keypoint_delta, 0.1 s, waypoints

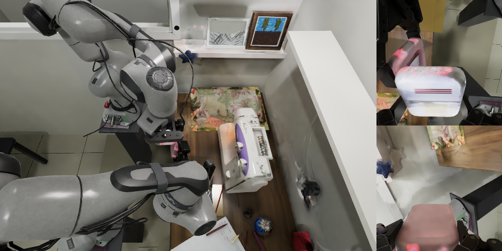R -48 758 336, -27 42 87, -25 84 -48, 81. L -93 722 379, -7 99 7, -99 -7 -10, 80. Camera 1064, 0 86 50, 100 0 0

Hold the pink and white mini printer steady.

R499498499488533481509466520 L515496499510490511429501495
